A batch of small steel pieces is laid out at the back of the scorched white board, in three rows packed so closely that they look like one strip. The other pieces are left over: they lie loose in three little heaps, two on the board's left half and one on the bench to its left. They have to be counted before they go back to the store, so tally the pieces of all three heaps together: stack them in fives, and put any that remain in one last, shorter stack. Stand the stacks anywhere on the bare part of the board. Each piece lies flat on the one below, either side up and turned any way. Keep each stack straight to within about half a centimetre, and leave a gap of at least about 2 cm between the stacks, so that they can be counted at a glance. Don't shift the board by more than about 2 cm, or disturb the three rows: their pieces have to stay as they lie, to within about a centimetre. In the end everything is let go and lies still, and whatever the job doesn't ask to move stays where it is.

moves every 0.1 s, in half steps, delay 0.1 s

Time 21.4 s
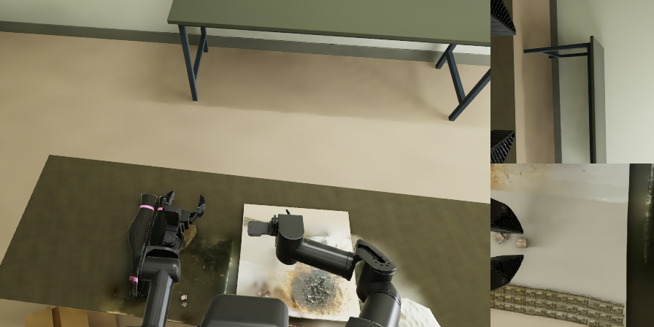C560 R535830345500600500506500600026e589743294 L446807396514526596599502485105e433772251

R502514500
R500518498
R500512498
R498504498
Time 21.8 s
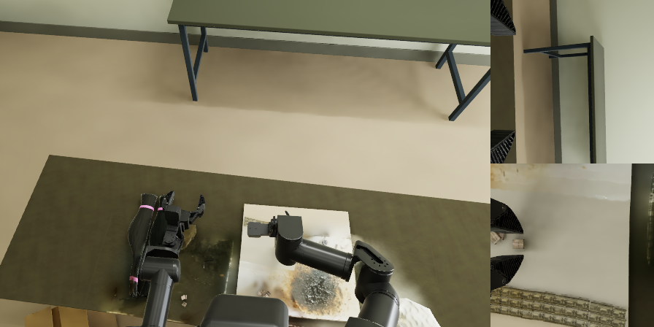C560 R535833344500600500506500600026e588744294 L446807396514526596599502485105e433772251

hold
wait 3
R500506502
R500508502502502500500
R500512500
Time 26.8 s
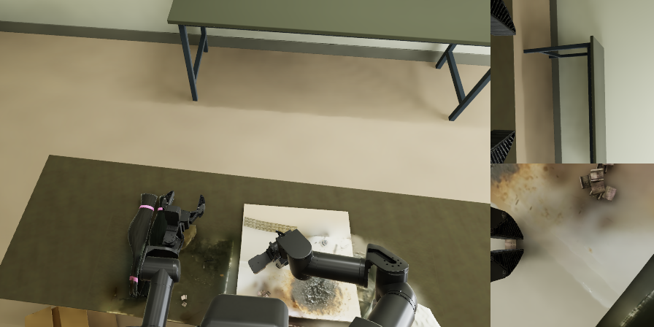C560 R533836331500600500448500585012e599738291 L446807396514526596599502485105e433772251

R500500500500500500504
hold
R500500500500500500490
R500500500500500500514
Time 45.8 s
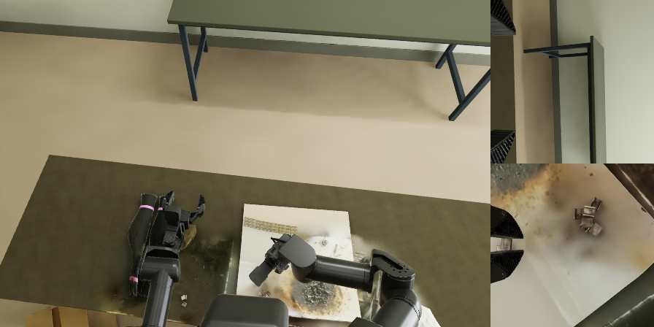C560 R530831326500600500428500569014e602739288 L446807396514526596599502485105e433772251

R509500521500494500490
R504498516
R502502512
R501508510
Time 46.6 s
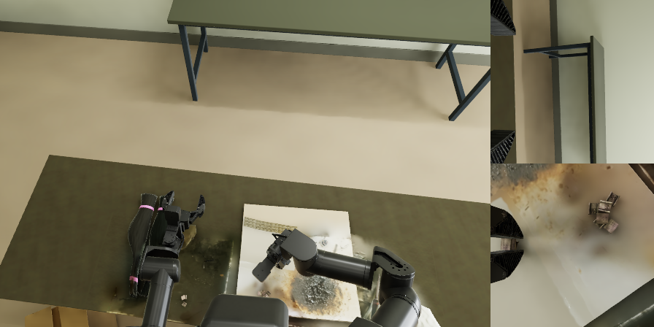C560 R532833329500600500426500568014e601738289 L446807396514526596599502485105e433772251

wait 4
R498500500500500500514
R500500500500500500512
R500500500500500500510
hold
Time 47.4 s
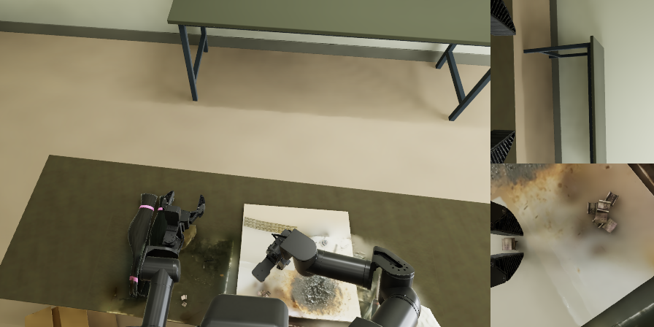C560 R532833329500600500426500567024e601738289 L446807396514526596599502485105e433772251

hold
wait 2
R500488498500496500500
R500474498500494500500
R495474491502480500500
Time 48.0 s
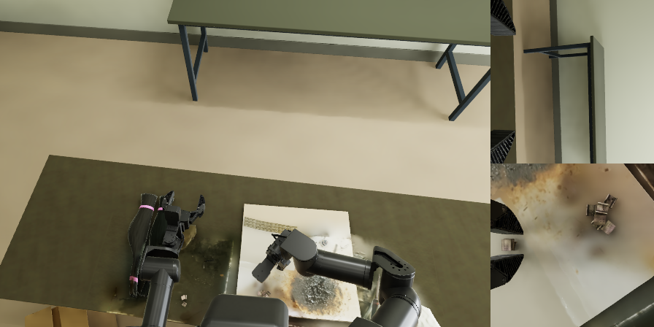C560 R532832328500600500425500566024e601738289 L446807396514526596599502485105e433772251

R488482483502466500500
R487490475500460498500
R489492477502460500500
R487494477502460500500
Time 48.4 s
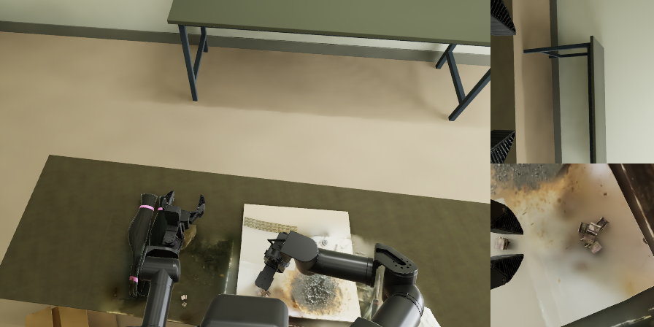C560 R529828324500600500410500543024e602735291 L446807396514526596599502485105e433772251

R489496475500460500500
R485498478502460500500
R485498478502462500500
R483498476500460500500
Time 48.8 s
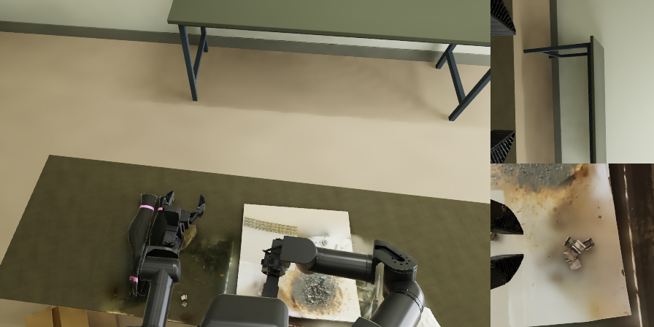C560 R526828318500600500402500520024e602733293 L446807396514526596599502485105e433772251

R483498478502460500500
R485498478502460500500
R485500476500460500500
R483500478502460500500
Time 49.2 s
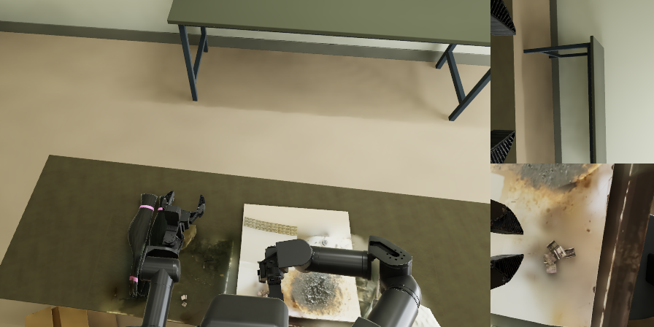C560 R523828312499600499401499487024e599732296 L446807396514526596599502485105e433772251

R485502478502460500500e479504513
R485504476500460500500e477506511
R483506478500464500500
R488504487502478500500
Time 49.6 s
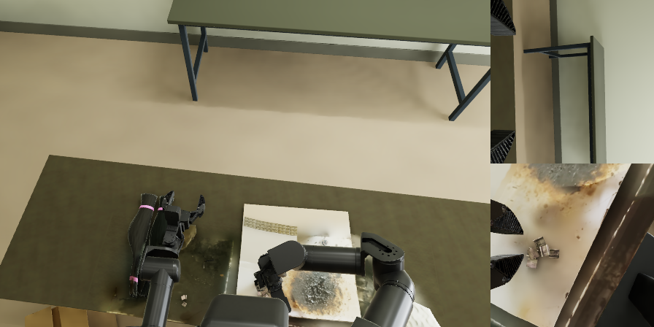C560 R520829307500600499407499463024e596732298 L446807396514526596599502485105e433772251

R493506493502480500500
R493510491502478500500
R493510493502478500500
R495508495500484500500
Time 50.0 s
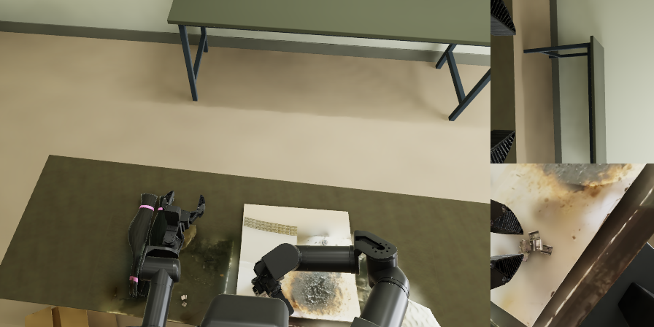C560 R518831304500600500415500447025e592732301 L446807396514526596599502485105e433772251

R498508500500490500500
R498512502502492500500
R501514504502492498500
R500510502
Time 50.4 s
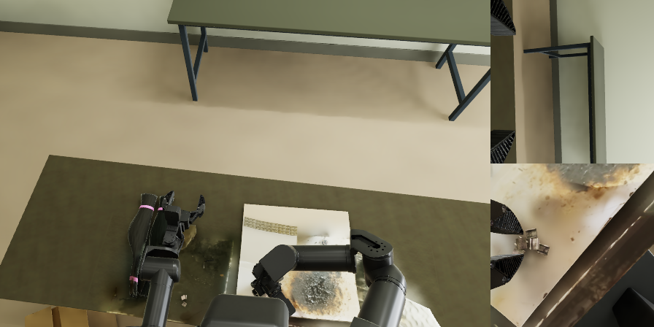C560 R518833304500600500419500442025e590732301 L446807396514526596599502485105e433772251

R498504502
hold
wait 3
R502502502
R502502502500498500500
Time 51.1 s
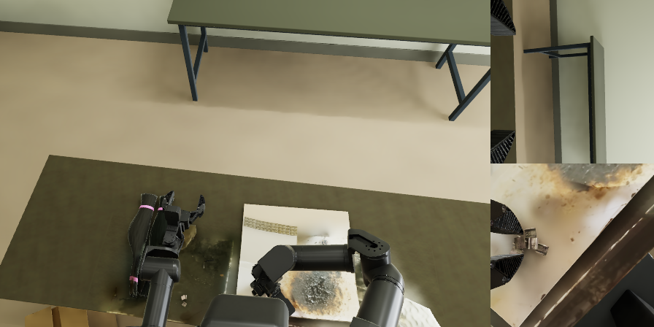C560 R518834304500600500419500441025e589733302 L446807396514526596599502485105e433772251

R502506500
R502510502
R500510500
R500508498
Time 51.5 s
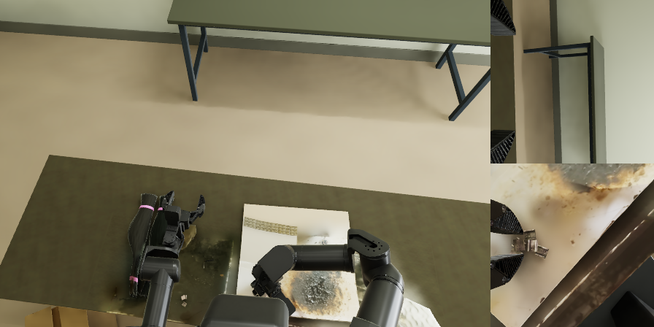C560 R518835304500600500420500440025e589733302 L446807396514526596599502485105e433772251

R500504498500500502484
R500500498500500502484
R502500498500500500488
R500500498500500500495
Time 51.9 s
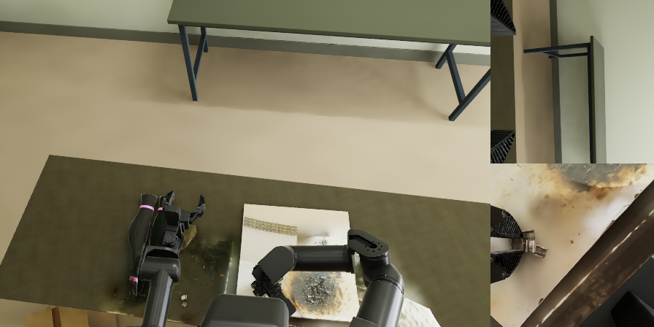C560 R518836304500600500420500440014e589733302 L446807396514526596599502485105e433772251

R500500498500500500495
R500500500500500500495
R500486500500504500490
R500472500500506500490
R504468514500522500490
R509472525500536500490
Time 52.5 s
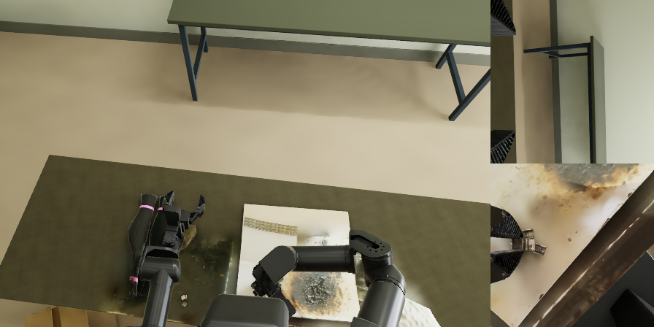C560 R518833303500600500417500444014e591732301 L446807396514526596599502485105e433772251

R514482530502540502490
R516488528500538502490
R518492528500540500490
R519494534500540500490
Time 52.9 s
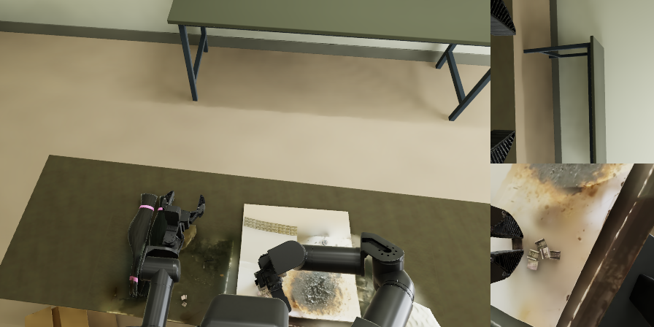C560 R522829311500600501404500473014e597732297 L446807396514526596599502485105e433772251

R518496530500540500490
R519496534500540500490
R516498528500540502490
R518500532500540500490
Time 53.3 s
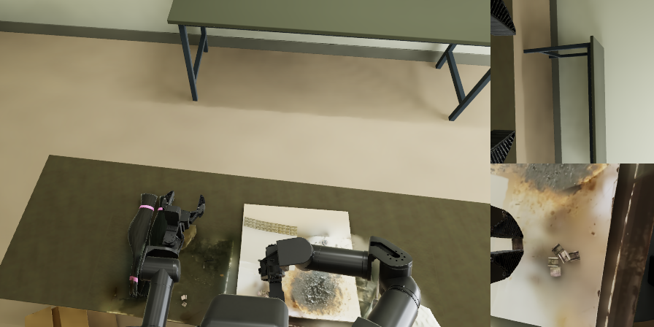C560 R525829316500600500400500498014e600733294 L446807396514526596599502485105e433772251

R520500528500540500490
R518498532500540500490
R518500530500538500490
R516500532500540502490e506516481
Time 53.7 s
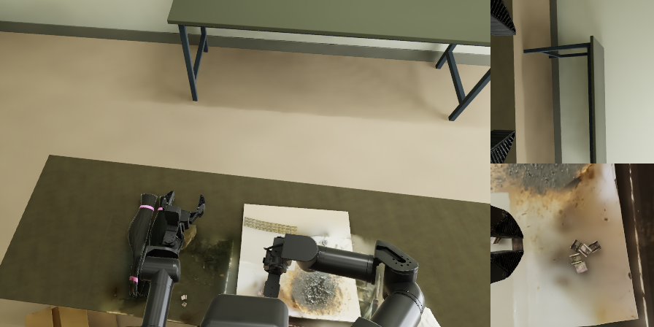C560 R529829322500600501404500526014e603734291 L446807396514526596599502485105e433772251

R520502530500540500490e506518481
R518504528500538500490
R510502519500524500490
R508502515498518500490
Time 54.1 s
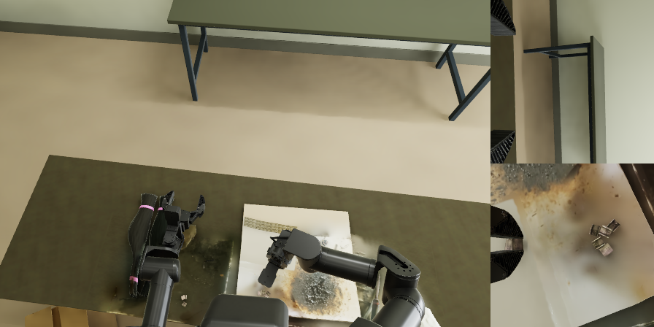C560 R532829328500600501415500552014e603737288 L446807396514526596599502485105e433772251

R508502515498520502490
R506502517500520502490
R506504513500518500490
R503502508500510500490
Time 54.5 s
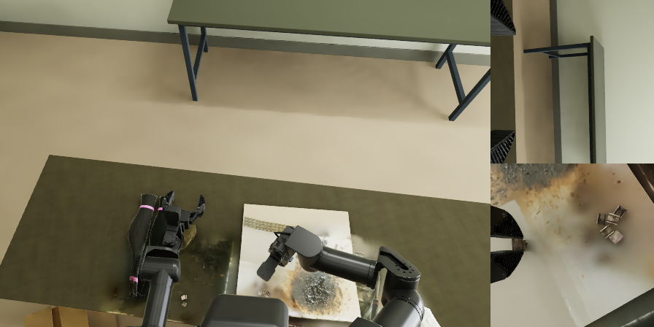C560 R534830331500600500423500563014e603738288 L446807396514526596599502485105e433772251

R499506504500506500490
R501510504500508500490
R501514504500508500490
R499508504
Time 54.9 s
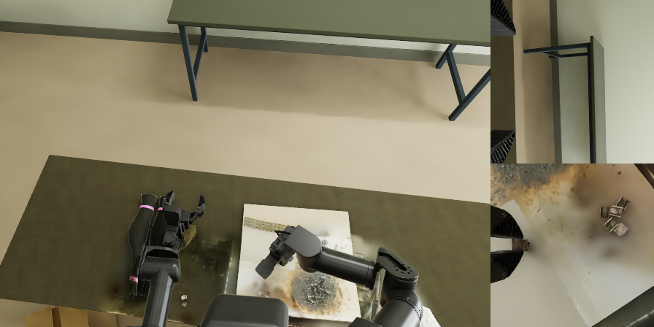C560 R535832332501600500426500567014e602739288 L446807396514526596599502485105e433772251

R498502502
hold
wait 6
R498500500500500500514
R500500500500500500512
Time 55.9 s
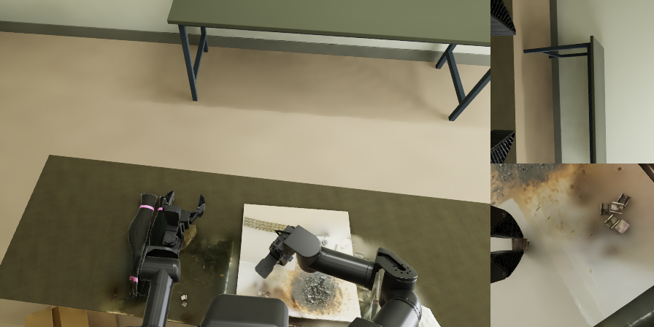C560 R535832332500600500426500567015e602739288 L446807396514526596599502485105e433772251

R500500500500500500510
hold
hold
hold
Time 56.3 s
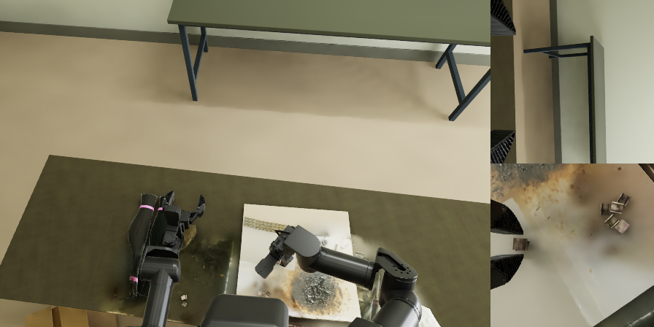C560 R535832332500600500426500567025e602739288 L446807396514526596599502485105e433772251

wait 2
R500486498
R498472498500502502500
R493474477500506502500
R488480453502508500500
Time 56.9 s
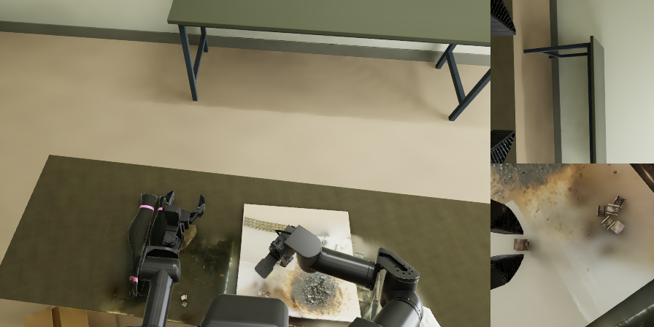C560 R534829331500600500427500569025e603739287 L446807396514526596599502485105e433772251

R479492434500506500500
R479498428498506500500
R483502430498508500500
R481504430498508500500
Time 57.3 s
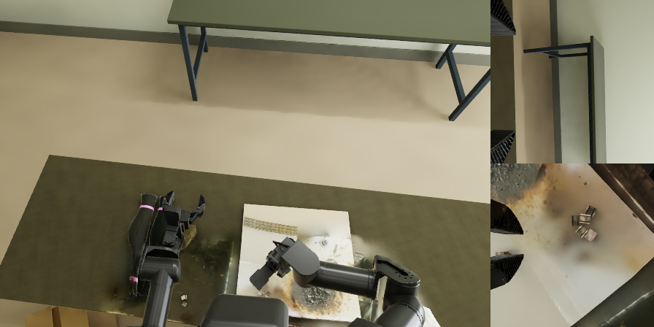C560 R530827319500600501432499574025e604741283 L446807396514526596599502485105e433772251

R490504455
R487508459498502500500
R489508463500506500500
R486510453
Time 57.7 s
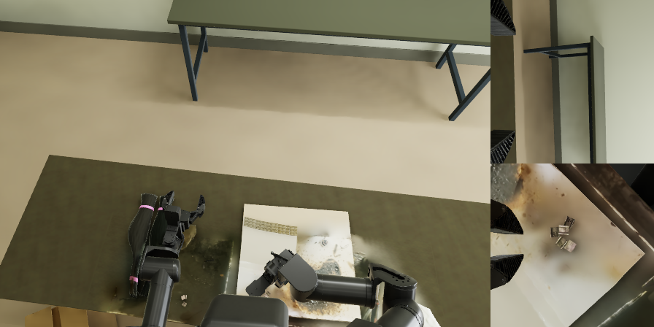C560 R528828310500600501436499577025e603744280 L446807396514526596599502485105e433772251

R492506473
R494510483498504500500
R496514484
R496514482500504500500
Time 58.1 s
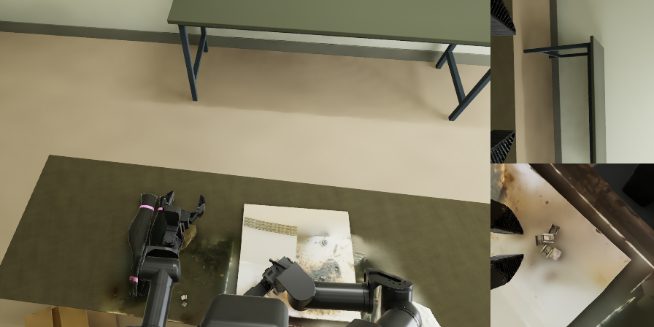C560 R527830306500600501437499578025e602746279 L446807396514526596599502485105e433772251

R496512484
R497508490
R499510494
R500514498
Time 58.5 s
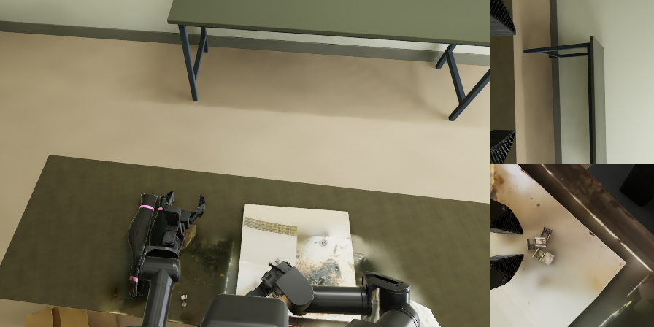C560 R526831305500600501439499579025e602748278 L446807396514526596599502485105e433772251

R499516496
R499512496
R499506496
R498502496
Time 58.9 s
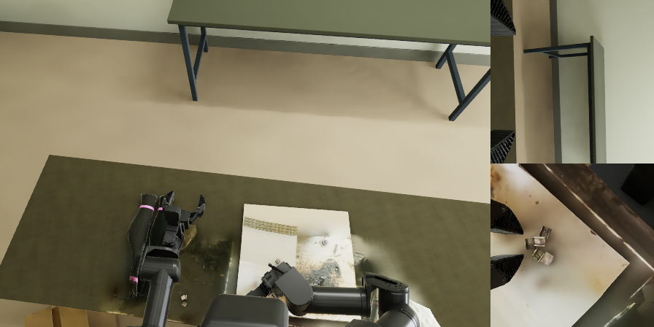C560 R526833305500600501439499579025e601748278 L446807396514526596599502485105e433772251

R498502496
R499502496
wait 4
R498502500
R498504498498502500500
R498514498
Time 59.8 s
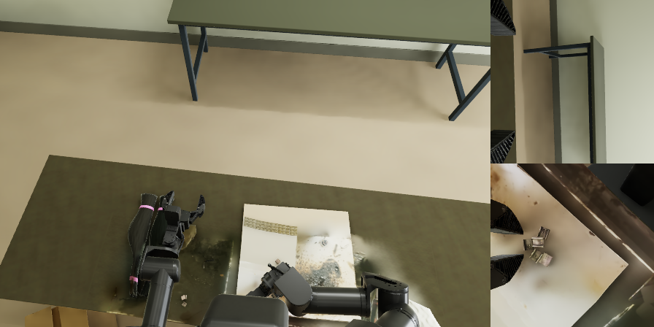C560 R526834304500600500439500579025e601748277 L446807396514526596599502485105e433772251

R498520502
R500514502
R500506502
R498502502502500500484
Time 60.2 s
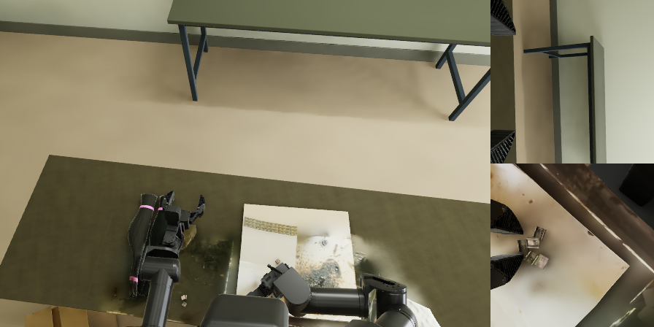C560 R526837304500600500439500579025e600749277 L446807396514526596599502485105e433772251

R498502502502500500483
R500502502500500500487
R502502502500500500495
R502502502500500500495
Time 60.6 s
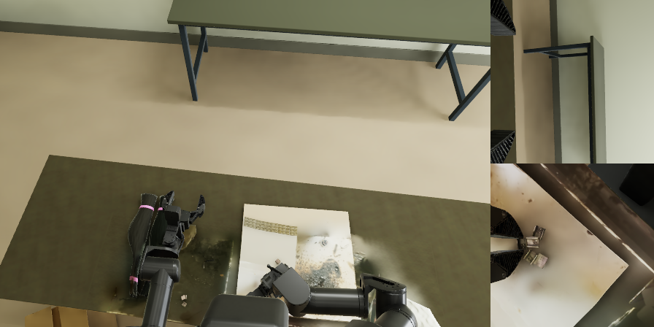C560 R526837304500600500439500579014e600749277 L446807396514526596599502485105e433772251

R502502502500500500495
R501488504
R501474506
R499474524502494500490
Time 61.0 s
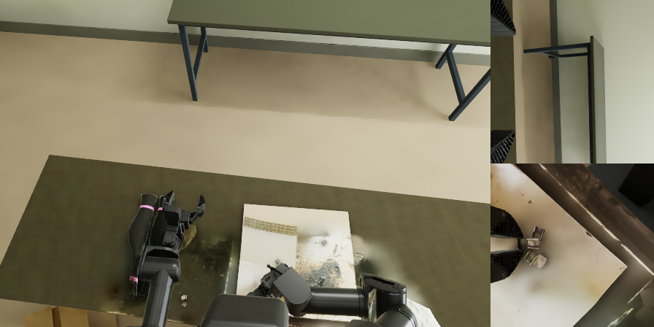C560 R526836303500600499438500579014e600749278 L446807396514526596599502485105e433772251

R500482546504490499490
R501490554502490500504
R498494551502490500500
R497496541502494500490
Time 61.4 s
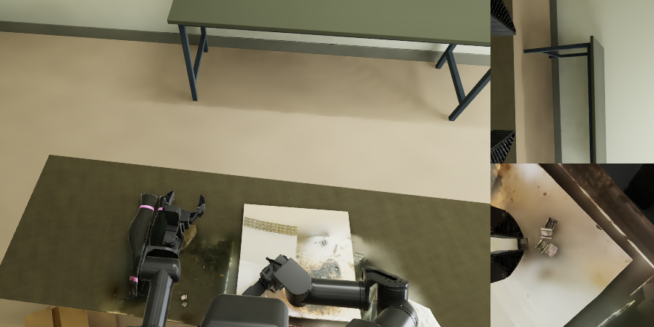C560 R525833311500600499432500573014e600746281 L446807396514526596599502485105e433772251

R498500533502494500490
R498504529502494500504
R499504524502494500500
R499502522502496500490
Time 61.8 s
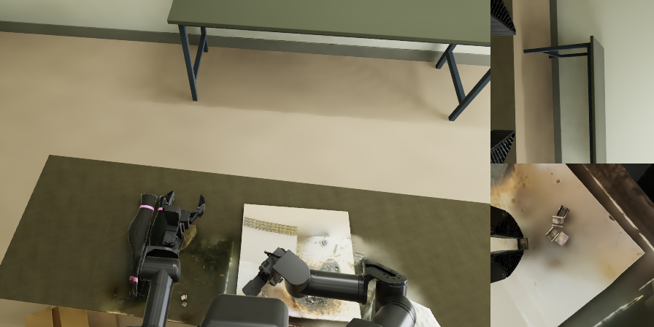C560 R525834315500600500429500570014e599745284 L446807396514526596599502485105e433772251

R500500516
R498504512502500500504
R497510508
R499512506500500500490
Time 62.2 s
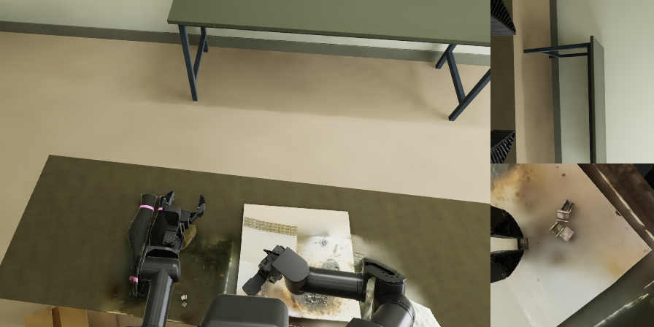C560 R525835317500600500428500570014e598745284 L446807396514526596599502485105e433772251

R500510502
R500504502
hold
hold
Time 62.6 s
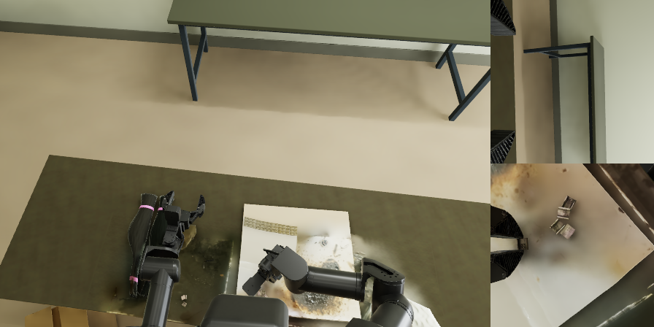C560 R525837318500600500428500570014e598746285 L446807396514526596599502485105e433772251

hold
R500500500500500500514
R500500500500500500513
R500500500500500500510
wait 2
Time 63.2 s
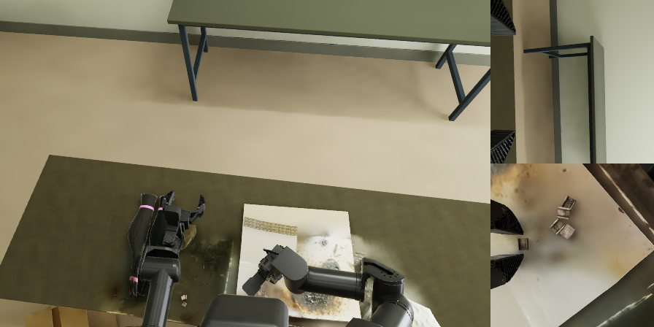C560 R525837318500600500428500570024e598746284 L446807396514526596599502485105e433772251

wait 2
R500486500500502502500
R500472500500506502500
R490468487502520500500
R476472473502532500500
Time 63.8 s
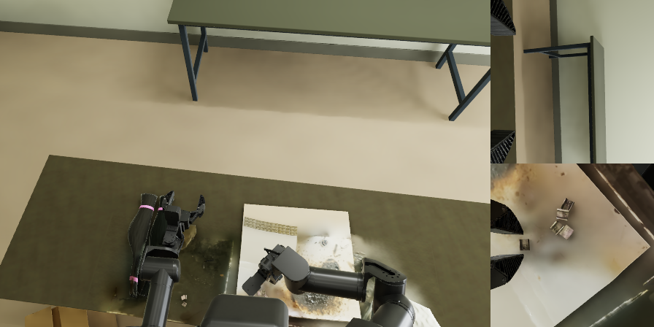C560 R525832317501600501433500575025e597747284 L446807396514526596599502485105e433772251

R462486455498534502500
R463496450498534502500
R466502452498532500500
R468502456498526500500
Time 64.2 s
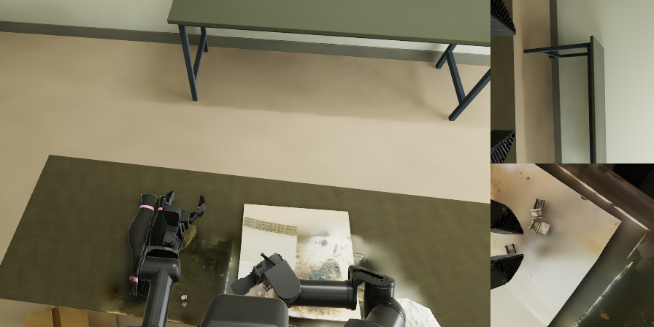C560 R518830309500600501454500589025e591752282 L446807396514526596599502485105e433772251

R476502467500520500500
R485504474500520500500
R487506479498520500500
R488506481498516500500
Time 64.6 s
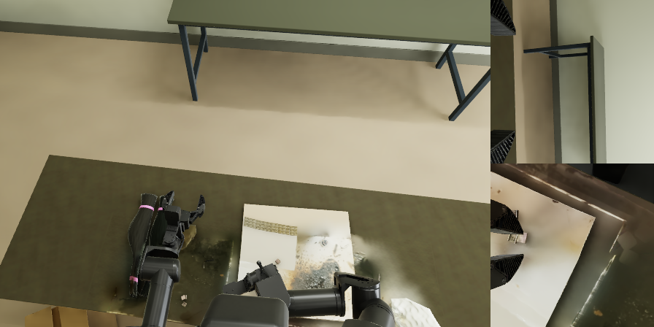C560 R514831304500600500468500595025e585756281 L446807396514526596599502485105e433772251

R490506485500514500500
R495504491500510500500
R497508494
R498512498
